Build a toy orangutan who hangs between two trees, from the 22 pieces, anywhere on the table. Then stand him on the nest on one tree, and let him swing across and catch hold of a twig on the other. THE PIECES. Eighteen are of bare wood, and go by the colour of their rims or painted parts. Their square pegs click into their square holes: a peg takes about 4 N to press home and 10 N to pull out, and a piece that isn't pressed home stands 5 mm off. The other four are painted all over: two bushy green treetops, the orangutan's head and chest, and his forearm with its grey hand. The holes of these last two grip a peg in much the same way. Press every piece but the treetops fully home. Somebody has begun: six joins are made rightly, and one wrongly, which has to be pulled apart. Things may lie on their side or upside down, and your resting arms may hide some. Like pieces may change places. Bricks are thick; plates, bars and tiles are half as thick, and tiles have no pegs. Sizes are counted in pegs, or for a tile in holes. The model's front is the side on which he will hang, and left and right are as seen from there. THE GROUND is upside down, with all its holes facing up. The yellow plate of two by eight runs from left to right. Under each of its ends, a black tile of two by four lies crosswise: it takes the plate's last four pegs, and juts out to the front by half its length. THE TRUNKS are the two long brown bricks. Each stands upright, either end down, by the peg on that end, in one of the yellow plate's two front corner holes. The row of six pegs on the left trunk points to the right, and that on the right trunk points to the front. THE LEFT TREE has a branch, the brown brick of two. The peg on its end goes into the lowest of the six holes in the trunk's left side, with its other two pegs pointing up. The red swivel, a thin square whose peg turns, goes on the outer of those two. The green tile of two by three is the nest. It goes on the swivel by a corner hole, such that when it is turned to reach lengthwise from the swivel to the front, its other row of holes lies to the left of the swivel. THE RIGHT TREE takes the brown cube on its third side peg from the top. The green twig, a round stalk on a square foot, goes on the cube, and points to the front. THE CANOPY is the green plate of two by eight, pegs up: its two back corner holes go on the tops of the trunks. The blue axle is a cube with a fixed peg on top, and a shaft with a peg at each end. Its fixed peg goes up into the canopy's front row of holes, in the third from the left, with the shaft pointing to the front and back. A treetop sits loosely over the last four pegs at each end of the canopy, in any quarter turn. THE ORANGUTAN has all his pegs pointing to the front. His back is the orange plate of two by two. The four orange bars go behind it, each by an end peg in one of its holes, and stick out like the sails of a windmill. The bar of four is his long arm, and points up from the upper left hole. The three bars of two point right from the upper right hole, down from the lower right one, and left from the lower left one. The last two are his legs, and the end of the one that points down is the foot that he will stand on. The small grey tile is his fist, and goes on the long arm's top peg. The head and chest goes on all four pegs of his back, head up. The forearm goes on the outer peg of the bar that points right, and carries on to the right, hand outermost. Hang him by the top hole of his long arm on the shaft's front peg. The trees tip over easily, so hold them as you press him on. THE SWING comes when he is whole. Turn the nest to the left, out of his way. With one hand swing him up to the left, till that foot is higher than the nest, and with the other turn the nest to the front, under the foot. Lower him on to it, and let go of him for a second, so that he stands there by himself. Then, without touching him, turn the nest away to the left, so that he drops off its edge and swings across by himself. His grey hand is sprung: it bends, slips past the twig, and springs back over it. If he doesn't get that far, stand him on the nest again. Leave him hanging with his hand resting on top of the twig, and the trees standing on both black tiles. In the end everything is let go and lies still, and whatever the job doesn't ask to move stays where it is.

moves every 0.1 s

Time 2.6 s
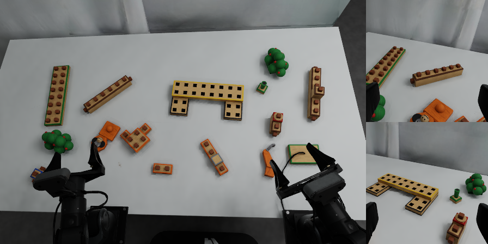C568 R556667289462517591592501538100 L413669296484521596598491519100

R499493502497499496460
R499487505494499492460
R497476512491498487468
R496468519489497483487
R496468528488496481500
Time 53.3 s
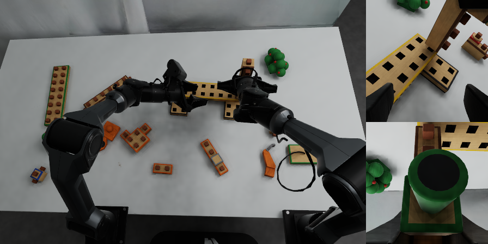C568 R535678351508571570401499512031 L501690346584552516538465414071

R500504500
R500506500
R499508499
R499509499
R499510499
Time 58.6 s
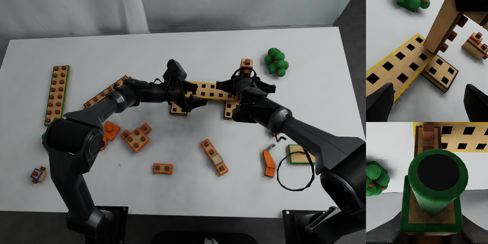C568 R534679351507572569401498512031 L501690346584552516538465414070

R501493501
R500493501
R500494501
R500494501
R499495501
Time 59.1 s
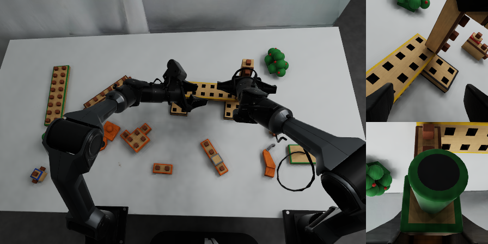C568 R534679351508572569401499513031 L501690346584552516538465414070

R498495502
R497495502
R497495502
R498496502
R498497502
R498497502
R499498502
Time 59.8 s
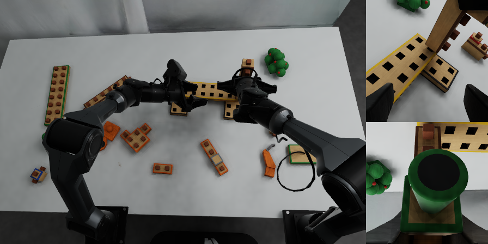C568 R534679351508571569401499512031 L501690346584552516538465414070

R499498501
R499498501
R499498501
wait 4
R501501500
R501502500
R501504500
R502505500
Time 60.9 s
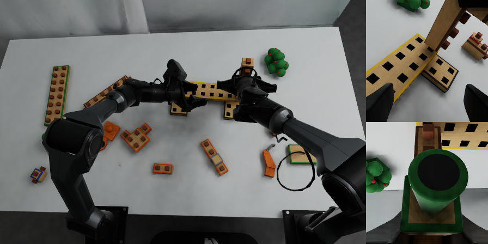C568 R534678351508571570401499512031 L501690346584552516538465414070

R502507500
R501509499
R501510499
R502511499
R502512499
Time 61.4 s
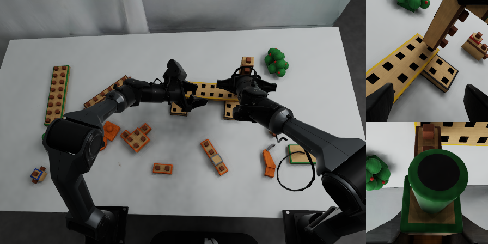C568 R534678352508570571401498512031 L501690346584552516538465414070

R502513499
R502513500
R502512500
R502511500
R502510499
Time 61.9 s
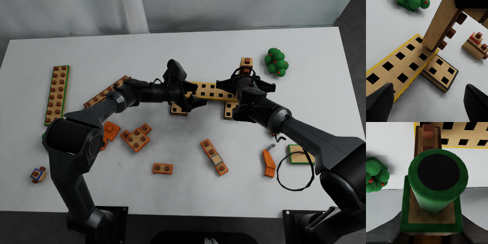C568 R534679352508570571401499512031 L501690346584552516538465414070

R502509499
R501509499
R502509499
R502507499
R502505499
R502505499
R502505499
R502505499
R502504499
R502504499
R502504499
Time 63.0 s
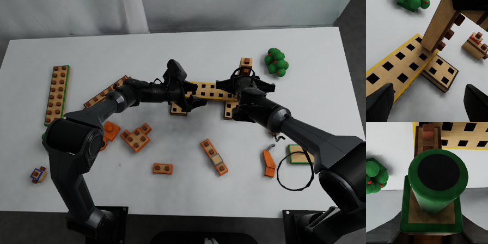C568 R533680353507570571401499511031 L501690346584552516538465414070

R501504499
R501503499
R501503499
R501503499
R501503499
R501503499
R501503499
R501502499
R501502499
R501502499
R501502499
R501502499
R501502499
R501502499
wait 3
R501499498
R501496497
R501494496
R500491495
R500492496
R500492497
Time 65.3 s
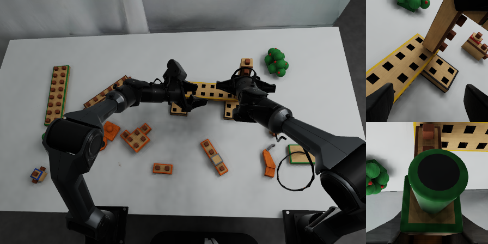C568 R534679352507571570401499511031 L501690346584552516538465414070

R499492498
R499492499
R499492499
R499492499
R499492499
R500493500
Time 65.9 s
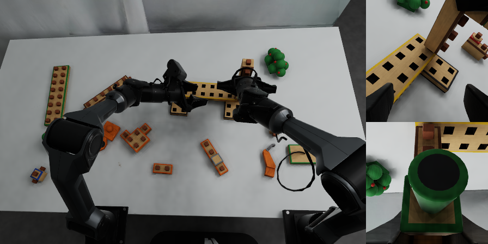C568 R534679351508572569401499513031 L501690346584552516538465414070

R499493501
R498493501
R498494501
R498494502
R498494502
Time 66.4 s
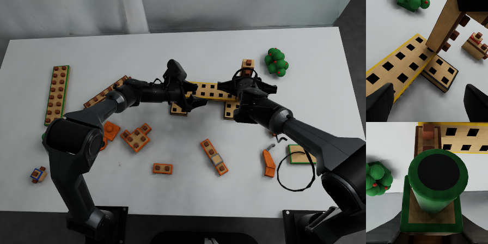C568 R535679351509572569401500513031 L501690346584552516538465414070

R497495502
R497495502
R498496502
R498497502
R498497502
R498498502
R499498502
R499498502
R499498501
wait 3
R500500501
R501502501
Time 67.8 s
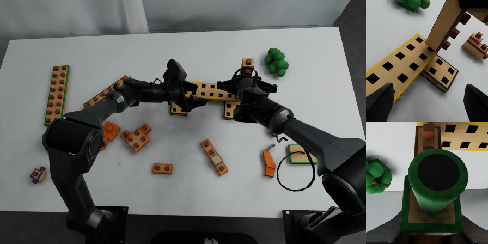C568 R534678351508571570401499512031 L501690346584552516538465414070

R501503501
R501505501
R500506500
R500508500
R500509500
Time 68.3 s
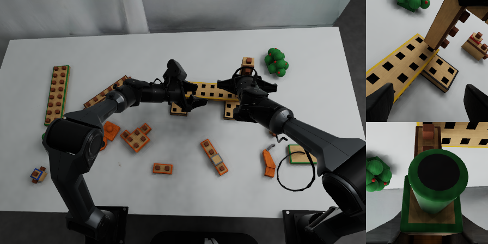C568 R534678352508570571401499512031 L501690346584552516538465414070

R500510500
R501511500
R501511500
R501510501
R501510501
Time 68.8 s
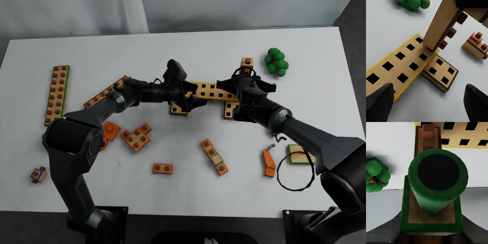C568 R534679352508570571401499512031 L501690346584552516538465414070

R501509501
R500508500
R500507500
R501506500
R501506500
R501506500
R501505500
R501505500
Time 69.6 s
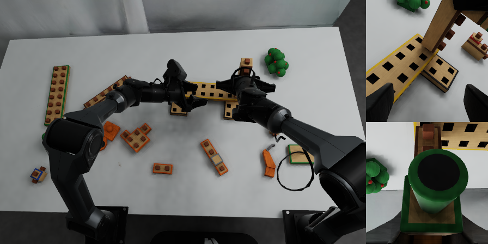C568 R534680352507570571401499511031 L501690346584552516538465414070

R501505500
R501505499
R501504499
R501504499
R501504499
R501504499
R501503499
R501503499
R501503499
R501503499
R501503499
R501503499
R501503499
R501502499
R501502499
R501502499
R501502499
R501502499
R501502500
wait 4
R500499497
R500496496
R500494494
R499491493
R499492493
R500492495
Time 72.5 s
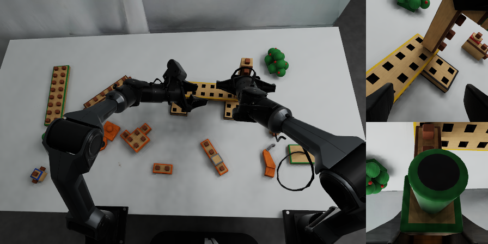C568 R534679352507571570401499511031 L501690346584552516538465414070

R500492496
R500492496
R500492496
R500492496
R499493497
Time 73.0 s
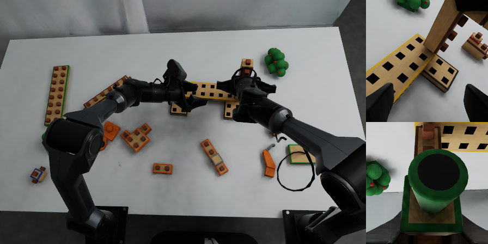C568 R534679351508572569401498512031 L501690346584552516538465414070

R499493498
R499493500
R499494501
R498494502
R498494502
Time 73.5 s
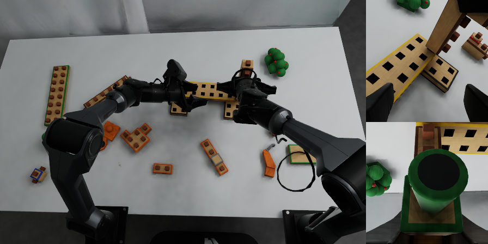C568 R534679350508572569401499512031 L501690346584552516538465414070

R499495502
R499495502
R499495502
R499496502
R499497502
R499498502
R499498502
R499498502
R499498502
R500498501
R500498501
R499498501
R499499501
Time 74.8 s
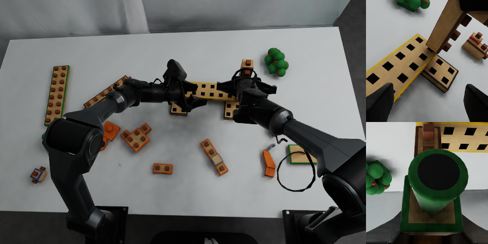C568 R534679351508571570401499512031 L501690346584552516538465414070

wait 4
R501501500
R502502500
R501503500
R501505500
R501506499
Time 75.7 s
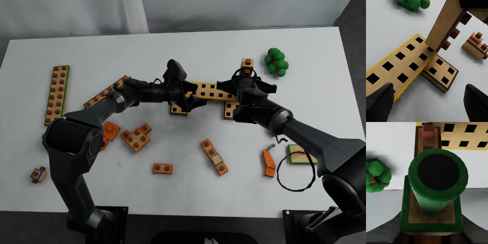C568 R534678351508571570401499512031 L501690346584552516538465414070

R501508499
R500509499
R500511498
R501511499
R501512499
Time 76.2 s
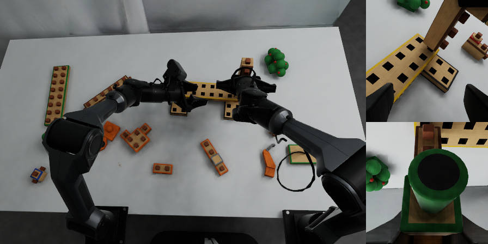C568 R534678352508570571401499512031 L501690346584552516538465414070

R501512499
R501511500
R501510500
R502509499
R502507499
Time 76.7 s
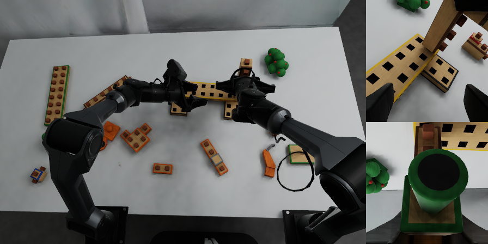C568 R533679352508570571401499512031 L501690346584552516538465414070

R502507499
R502507499
R502506499
R501505499
R501505499
R501505499
R501504499
R501504499
R501504499
R501504499
R501504499
R501503499
R501503499
R501503499
R501503499
R501503499
R501503499
R501503499
R501502499
R501502499
R500502499
R501502499
R501502499
R500502499
R500502499
R501502499
R501499499
R501496498
R502493498
R502491498
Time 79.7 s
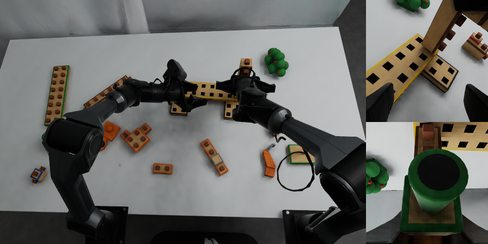C568 R534680352507571571401499511031 L501690346584552516538465414070

R501491499
R501491499
R500491500
R500491500
R500491500
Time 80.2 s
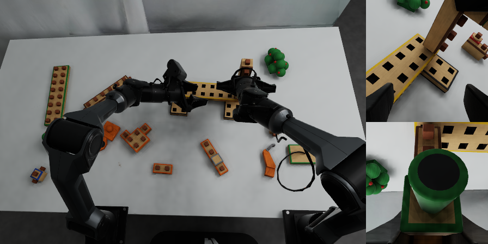C568 R534680352507571570401499511031 L501690346584552516538465414070

R500491500
R500492501
R499492501
R499493501
R499493502
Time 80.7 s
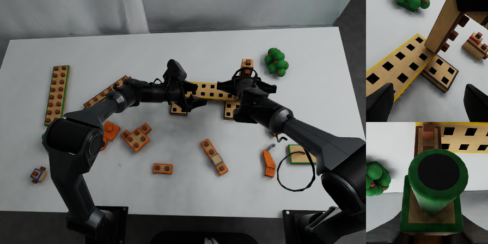C568 R534679351507572569401499512031 L501690346584552516538465414070

R500494502
R499494502
R498494502
R498495502
R497495502
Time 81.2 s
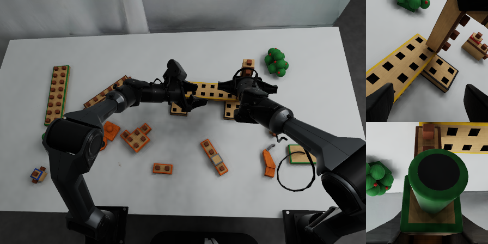C568 R535679351509572569401500513031 L501690346584552516538465414070

R497495502
R497495502
R497496502
R498497502
R499498501
hold
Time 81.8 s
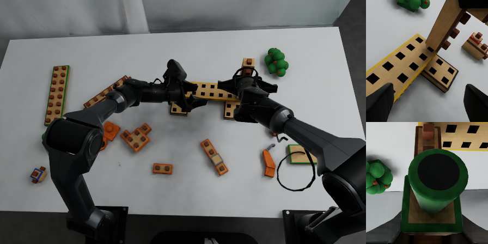C568 R535678351508571570401499513031 L501690346584552516538465414070

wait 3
R499501501
R498503501
R498504501
R499506500
R498508500
R498509499
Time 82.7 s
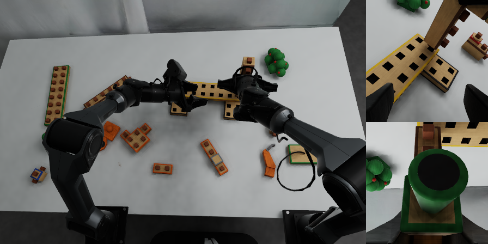C568 R535678352508570571401499513031 L501690346584552516538465414070

R499511499
R499511499
R499512499
R499512499
R499511500
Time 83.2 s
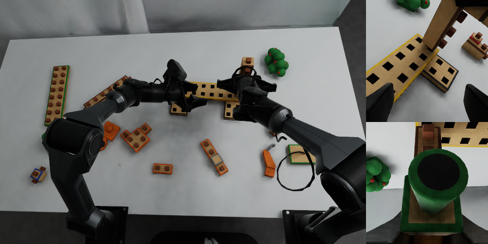C568 R534679353508570571401499512031 L501690346584552516538465414070

R500510500
R500509500
R500508500
R499507500
R499507499
R500507499
R500506500
R500506500
R500505499
R500505499
R500505499
R500505499
R500504498
R500504498
R500504499
R501504499
R501503499
R500503499
R500503499
R500503499
R500503499
R501503499
R501503499
R500502499
R500502499
R500502499
R501502499
R501502499
R500502499
R500499497
R500497495
R500494494
R500492492
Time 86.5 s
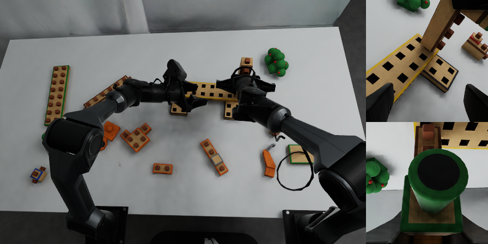C568 R534680353508570571401499512031 L501690346584552516538465414070

R500492493
R499492494
R500492495
R500492495
R501492496
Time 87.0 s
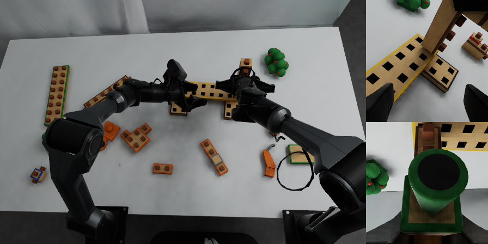C568 R533680352507571570401498512031 L501690346584552516538465414070

R501492496
R501493497
R502493499
R501494500
R501494501
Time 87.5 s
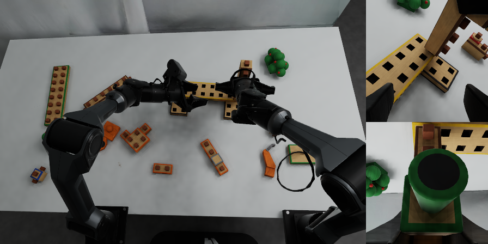C568 R533679350507572569401499512031 L501690346584552516538465414070

R501494502
R501495502
R500495503
R500495503
R500495503
R499496503
R499496502
R499497502
R499497502
R499498502
R499498501
R498498501
R499498501
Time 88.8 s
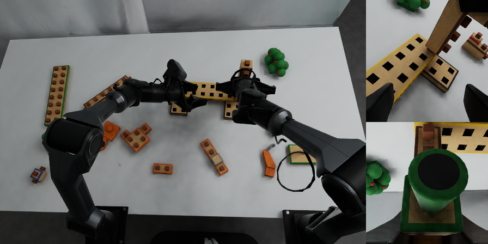C568 R533679350508571570401499512031 L501690346584552516538465414070

hold
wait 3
R502499501500501499490
R505499502
R504500501
R504501500
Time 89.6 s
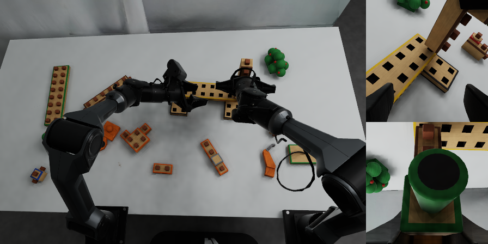C568 R533678351508571570401499512031 L501690346584552516538465414070

R504501500
R504501500
R504501500
R503501500
R502501500
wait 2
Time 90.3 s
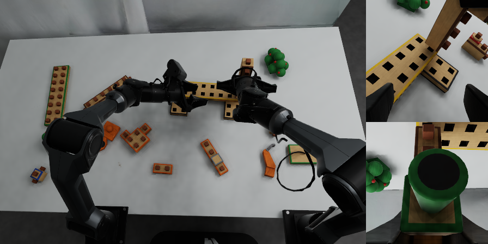C568 R534678351508571570401500512031 L501690346584552516538465414070

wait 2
R501503498
R501506497
R501507497
R501507497
R500507498
R499507499
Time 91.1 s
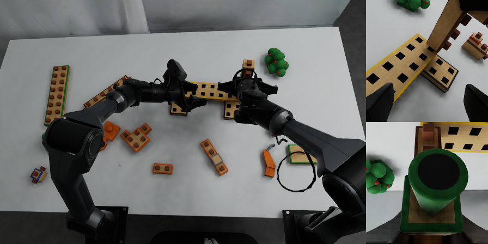C568 R535679351510571570401501513031 L501690346584552516538465414070

R499507499
R498508499
R498508500
R498509501
R497509501
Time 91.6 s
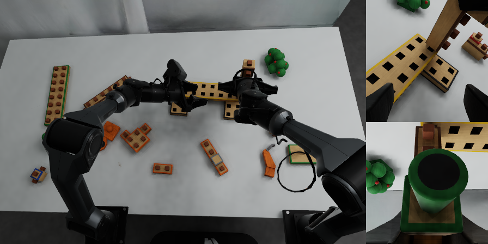C568 R535679351510570570401501513031 L501690346584552516538465414070

R497509501
R497507501
R497507501
R497507501
R497507501
R498507500
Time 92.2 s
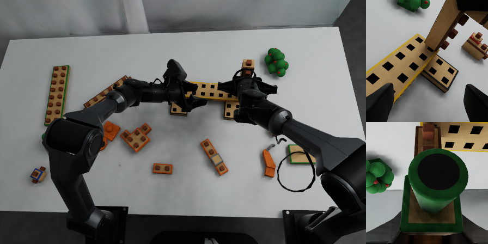C568 R535680351509570571401501513031 L501690346584552516538465414070

R498506500
R499506499
R499506498
R499506498
R500505498
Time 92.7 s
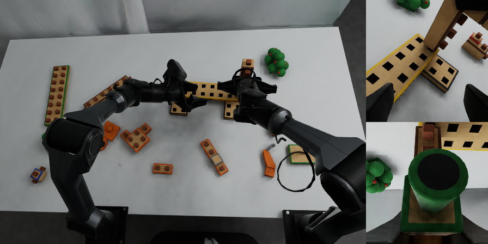C568 R535680352509570571401500513031 L501690346584552516538465414070

R500505498
R499505498
R500504498
R500505498
R500504498
R500504498
R500504499
R500504499
R500503499
R500503499
R500503499
R500503499
R500503499
R500503499
R500503499
R500503499
R500503498
R499503497
R499503497
R499503497
R499503496
R499503496
R499503495
R498503494
R498503494
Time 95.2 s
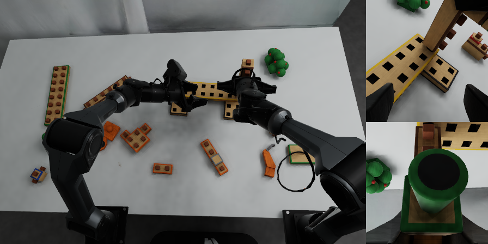C568 R535680352509570571401499513031 L501690346584552516538465414070

R499503495
R499503495
R499503495
R499503495
R500503496
R500503496
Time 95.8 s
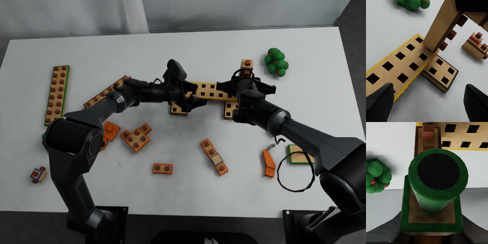C568 R534680351509569571401500513031 L501690346584552516538465414070

R501503496
R501503496
R500503496
R500503496
R501503496
R501503496
R501503496
R501503496
R500503496
R500503495
R501503495
R501503494
R500502495
R500501495
R500501495
